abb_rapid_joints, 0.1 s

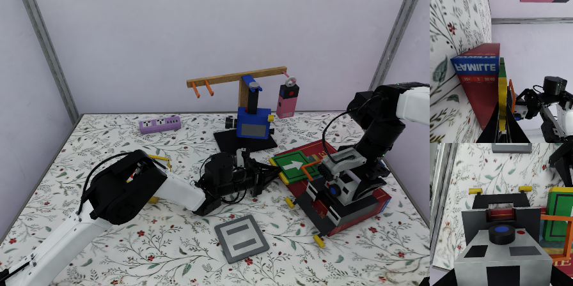R joints 10 97 79 -75 -15 -103, 278 -307 125, -9 23 -97, 92 39 1, 70. L joints -51 154 99 56 20 -91, 380 -166 70, 32 -95 1, 1 1 100, 9. Camera -166 0 647, 76 2 -65, 1 -100 -1
T_ROB_R: MoveAbsJ [10.0,97.1,78.6,-74.8,-14.7,-103.3], vmax, fine, tool0;
T_ROB_R: g_MoveTo 70.2;
T_ROB_L: MoveAbsJ [-51.0,153.8,98.9,55.5,20.4,-91.2], vmax, fine, tool0;
T_ROB_L: g_MoveTo 8.8;

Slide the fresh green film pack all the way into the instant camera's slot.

T_ROB_R: MoveAbsJ [10.1,99.0,78.9,-74.8,-14.4,-103.8], vmax, fine, tool0;
T_ROB_R: g_MoveTo 56.1;
T_ROB_L: MoveAbsJ [-49.7,148.1,88.5,60.0,21.7,-91.2], vmax, fine, tool0;
T_ROB_L: g_MoveTo 0.0;
